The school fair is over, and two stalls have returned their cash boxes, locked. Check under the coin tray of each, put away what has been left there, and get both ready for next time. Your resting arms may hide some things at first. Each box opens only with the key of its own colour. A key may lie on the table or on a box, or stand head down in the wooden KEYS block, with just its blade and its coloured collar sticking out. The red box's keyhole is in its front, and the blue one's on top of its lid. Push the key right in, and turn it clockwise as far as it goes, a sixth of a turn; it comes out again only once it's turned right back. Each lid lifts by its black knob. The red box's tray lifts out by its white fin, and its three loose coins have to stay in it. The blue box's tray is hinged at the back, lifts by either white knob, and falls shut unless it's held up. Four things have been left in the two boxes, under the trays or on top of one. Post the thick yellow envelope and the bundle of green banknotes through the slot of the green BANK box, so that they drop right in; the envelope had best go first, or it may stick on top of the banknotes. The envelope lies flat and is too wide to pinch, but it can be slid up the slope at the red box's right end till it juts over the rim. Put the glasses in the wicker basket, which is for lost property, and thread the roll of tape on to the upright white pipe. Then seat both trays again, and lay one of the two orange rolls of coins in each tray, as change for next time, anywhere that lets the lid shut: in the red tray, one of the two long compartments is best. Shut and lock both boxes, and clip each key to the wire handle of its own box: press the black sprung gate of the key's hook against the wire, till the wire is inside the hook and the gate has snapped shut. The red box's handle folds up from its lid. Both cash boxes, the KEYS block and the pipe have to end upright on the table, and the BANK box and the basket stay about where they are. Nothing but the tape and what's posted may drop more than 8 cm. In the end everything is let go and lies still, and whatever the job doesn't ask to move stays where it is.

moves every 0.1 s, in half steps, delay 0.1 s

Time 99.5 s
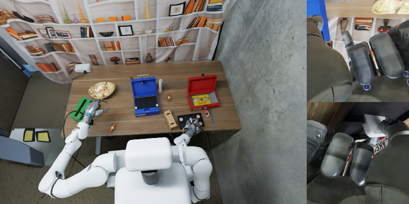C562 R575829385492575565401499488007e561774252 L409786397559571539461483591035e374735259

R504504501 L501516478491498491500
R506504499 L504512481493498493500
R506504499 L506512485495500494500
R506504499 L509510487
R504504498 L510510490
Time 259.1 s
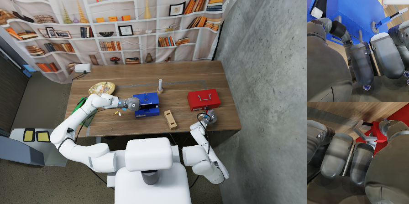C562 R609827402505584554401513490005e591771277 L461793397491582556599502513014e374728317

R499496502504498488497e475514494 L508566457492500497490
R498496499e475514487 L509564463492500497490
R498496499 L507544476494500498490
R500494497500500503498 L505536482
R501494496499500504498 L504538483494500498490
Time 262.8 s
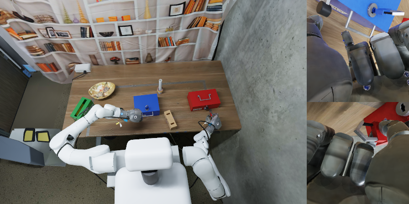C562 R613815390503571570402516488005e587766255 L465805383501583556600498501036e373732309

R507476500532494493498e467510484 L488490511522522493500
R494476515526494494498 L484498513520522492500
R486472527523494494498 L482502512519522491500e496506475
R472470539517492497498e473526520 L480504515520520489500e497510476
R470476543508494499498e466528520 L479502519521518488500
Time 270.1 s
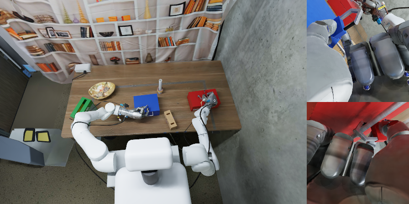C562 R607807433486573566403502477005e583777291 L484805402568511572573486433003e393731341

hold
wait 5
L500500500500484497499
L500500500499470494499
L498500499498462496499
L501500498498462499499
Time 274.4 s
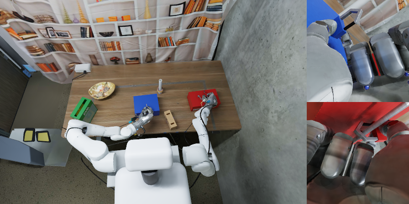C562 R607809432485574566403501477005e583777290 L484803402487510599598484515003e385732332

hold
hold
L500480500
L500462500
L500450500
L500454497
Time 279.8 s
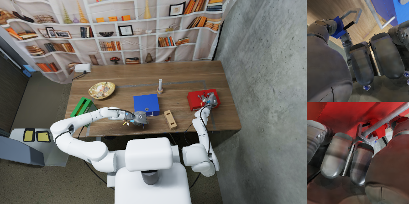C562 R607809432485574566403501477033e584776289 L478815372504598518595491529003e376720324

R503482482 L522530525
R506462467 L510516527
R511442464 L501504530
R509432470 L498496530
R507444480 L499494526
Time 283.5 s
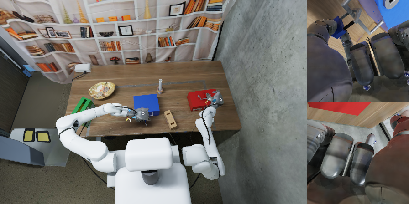C562 R609785422485574566403501477034e589773284 L481814378504598520596490526013e379721330

L499500502500500500522
L495500511
L496500509
L498500506
L498500506
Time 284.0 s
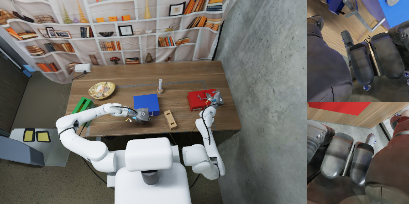C562 R609785422485574566403501477034e589773284 L481814378505598519596490526033e379720330

L499500504
hold
L498474496
L497450490
L497420490
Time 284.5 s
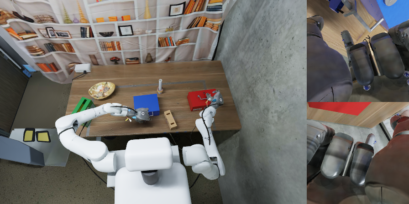C562 R609785422485574566403501477034e589773284 L481810377504598519596491527033e378718329

L500408490
L499392494
L497384493
L498424499
L500472503
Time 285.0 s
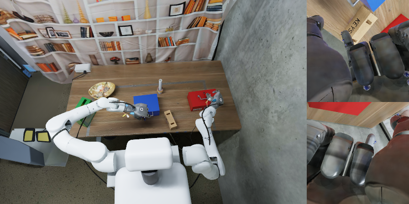C562 R609785422485574566403501477034e589773284 L480787376505598520596490527033e374710325

hold
L498502496
L498502496
hold
hold
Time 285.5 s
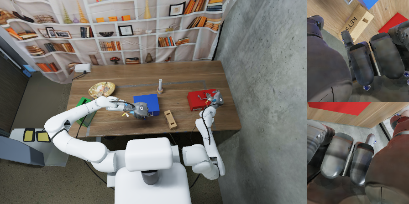C562 R609785422485574566403501477034e589773284 L480787376505598520596490526033e374709324

hold
hold
hold
hold
hold
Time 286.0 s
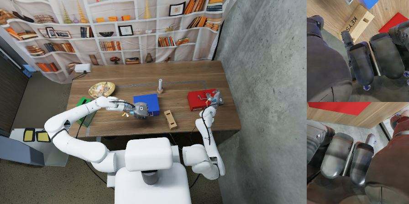C562 R609785422485574566403501477034e589773284 L480787375504598520596490526033e374709324

hold
hold
hold
hold
hold
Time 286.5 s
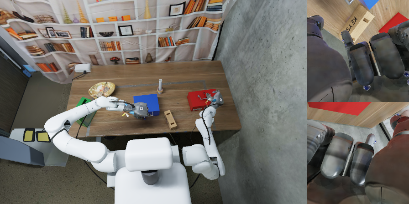C562 R609785422485574566403501477034e589773284 L480787375504598519596490526033e374709324

done
